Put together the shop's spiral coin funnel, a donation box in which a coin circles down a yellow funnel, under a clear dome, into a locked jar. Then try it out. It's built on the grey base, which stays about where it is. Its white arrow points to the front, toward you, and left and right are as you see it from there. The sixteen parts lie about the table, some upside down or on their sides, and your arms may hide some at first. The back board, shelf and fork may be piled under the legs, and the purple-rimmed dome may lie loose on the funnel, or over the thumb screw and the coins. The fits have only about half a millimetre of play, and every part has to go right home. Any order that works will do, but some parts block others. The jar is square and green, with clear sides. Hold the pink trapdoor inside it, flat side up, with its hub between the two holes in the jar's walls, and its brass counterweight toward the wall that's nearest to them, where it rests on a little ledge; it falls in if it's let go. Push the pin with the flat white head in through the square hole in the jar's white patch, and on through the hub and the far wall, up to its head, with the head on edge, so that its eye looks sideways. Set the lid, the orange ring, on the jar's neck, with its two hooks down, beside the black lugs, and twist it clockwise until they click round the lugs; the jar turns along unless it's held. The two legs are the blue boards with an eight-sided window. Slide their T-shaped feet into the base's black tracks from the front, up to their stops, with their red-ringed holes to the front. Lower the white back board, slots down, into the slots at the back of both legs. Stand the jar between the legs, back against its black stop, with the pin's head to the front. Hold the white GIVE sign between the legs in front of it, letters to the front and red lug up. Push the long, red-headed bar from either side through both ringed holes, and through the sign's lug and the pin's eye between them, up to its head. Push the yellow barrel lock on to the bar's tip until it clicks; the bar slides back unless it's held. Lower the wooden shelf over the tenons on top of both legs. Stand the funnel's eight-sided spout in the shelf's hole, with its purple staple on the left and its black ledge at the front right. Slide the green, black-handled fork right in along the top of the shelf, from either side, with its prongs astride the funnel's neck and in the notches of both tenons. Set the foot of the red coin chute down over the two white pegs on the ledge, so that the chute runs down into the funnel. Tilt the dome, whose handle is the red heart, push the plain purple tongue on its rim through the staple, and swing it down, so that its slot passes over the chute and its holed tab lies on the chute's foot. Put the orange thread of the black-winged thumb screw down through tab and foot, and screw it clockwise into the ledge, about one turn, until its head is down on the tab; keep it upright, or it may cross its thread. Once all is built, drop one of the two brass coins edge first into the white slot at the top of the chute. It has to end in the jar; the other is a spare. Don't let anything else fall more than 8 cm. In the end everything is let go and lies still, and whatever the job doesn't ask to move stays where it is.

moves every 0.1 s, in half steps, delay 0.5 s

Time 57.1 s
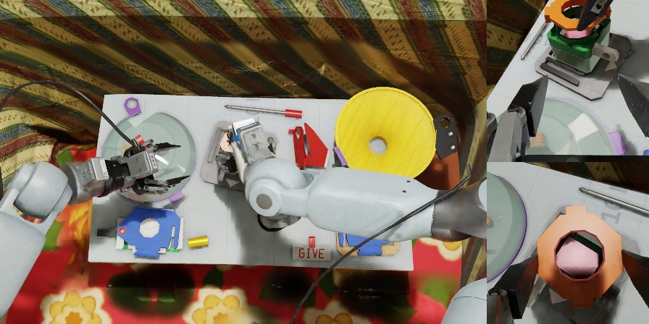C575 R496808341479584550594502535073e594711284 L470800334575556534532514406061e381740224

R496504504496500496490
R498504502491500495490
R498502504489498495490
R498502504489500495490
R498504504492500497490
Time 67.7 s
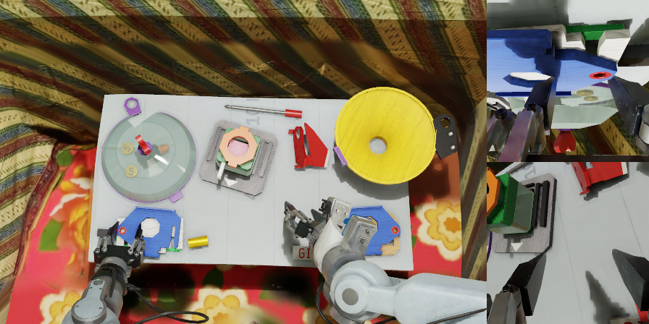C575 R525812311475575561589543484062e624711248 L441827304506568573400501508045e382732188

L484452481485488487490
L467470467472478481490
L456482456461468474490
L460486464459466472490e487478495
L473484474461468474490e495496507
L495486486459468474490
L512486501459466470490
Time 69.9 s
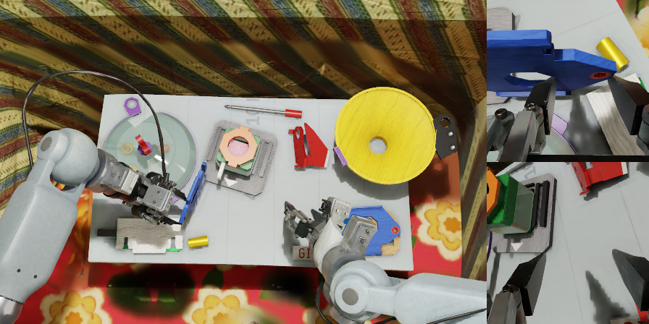C575 R525812311475575561589543484062e624711248 L473814311562576483466506406045e395751237

hold
hold
L500506502
L500514502498500500490
L500516504e482480520
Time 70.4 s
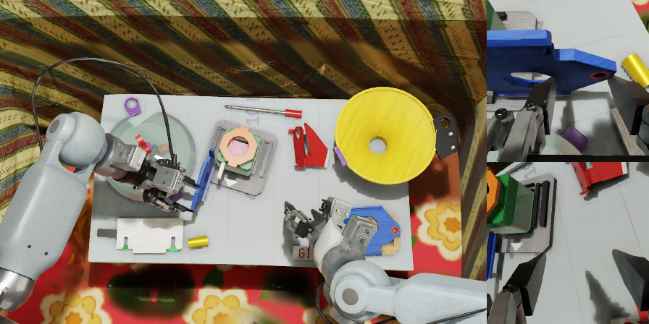C575 R525812311475575561589543484062e624711248 L477815316566573480471500404045e398751245

L501512506e472474525
L495508509
L499504510
L501502512e482478524
L503502512e477472528
L501502512
L503502512
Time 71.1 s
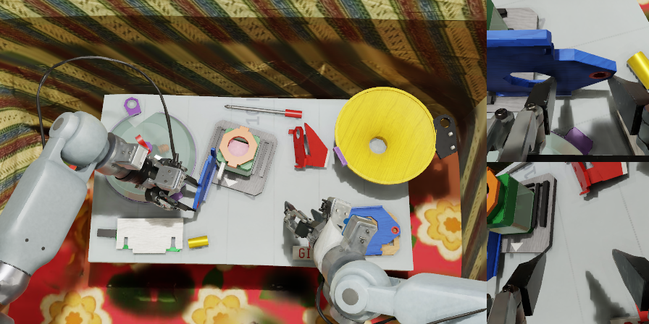C575 R525812311475575561589543484062e624711248 L477817317566573480471500404045e396748248

L503500510e488480519
L503500508502500500490e482474522
L503502508
L503500508
L503500506
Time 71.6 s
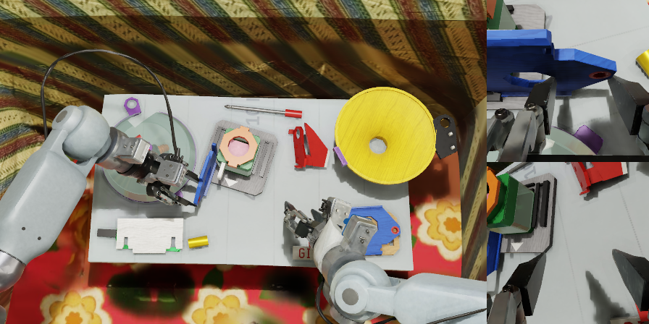C575 R525812311475575561589543484062e624711248 L478817320566573480471499404045e393745252

Le493490509
Le493490509
hold
hold
hold
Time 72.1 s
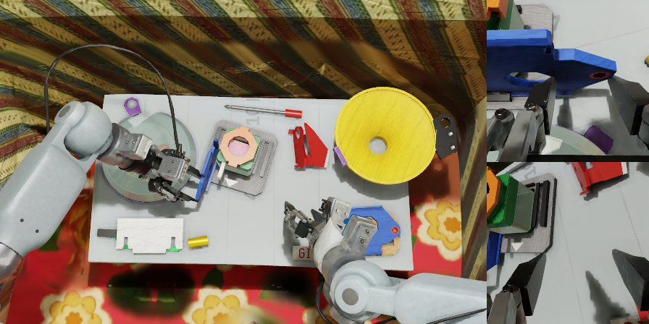C575 R525812311475575561589543484062e624711248 L479817322566573480471500404045e392742256

L500500500500500500514
L502500500500500500511
L500498502499486494509
L498494504499472490500e466488463
L490498499497466488500e459488450
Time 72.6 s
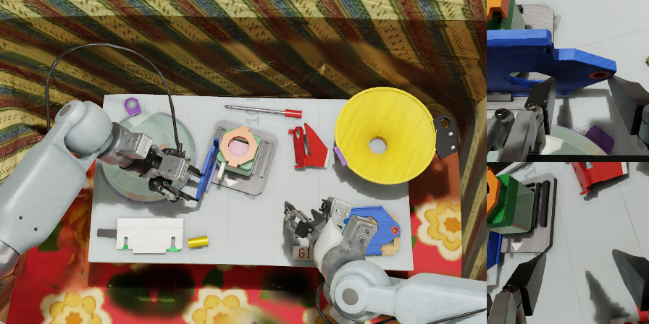C575 R525812311475575561589543484062e624711248 L479817322566573480471500404045e391740256

L494498497497468488500
L498498500497470490500
L497496506499470490500
L502496522499484494500
L507502531
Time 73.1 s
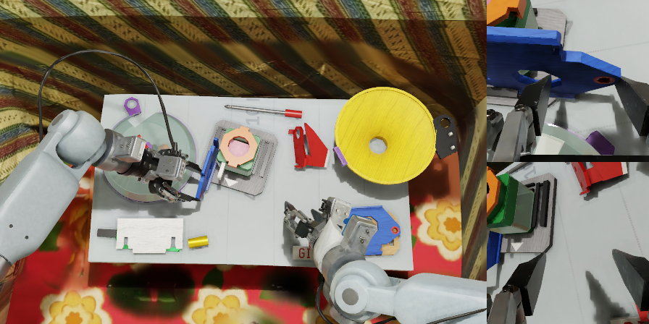C575 R525812311475575561589543484062e624711248 L479816324572569489484501401055e387740252

L511498547
L506502540
L503504532
L502504518
L499504514
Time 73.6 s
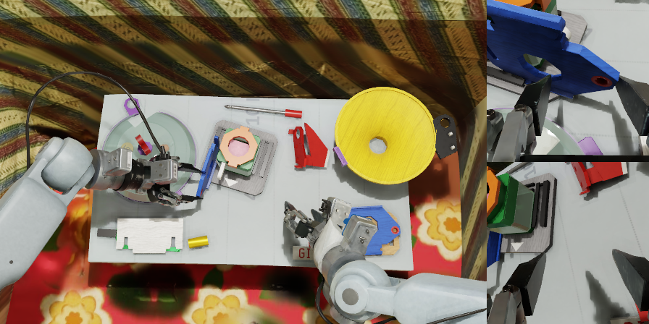C575 R525812311475575561589543484062e624711248 L479815326578563504505500400055e384740244

L499504514
L502502516
L501502514
L501504512
L501504512
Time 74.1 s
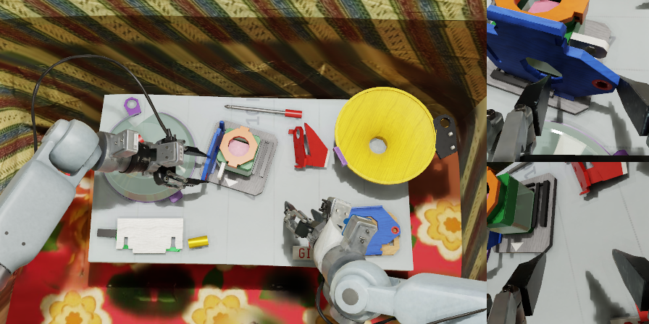C575 R525812311475575561589543484062e624711248 L481815334578563504505500400055e388742250

L501502512
L499502510
L498502504
L496502502
L496502502
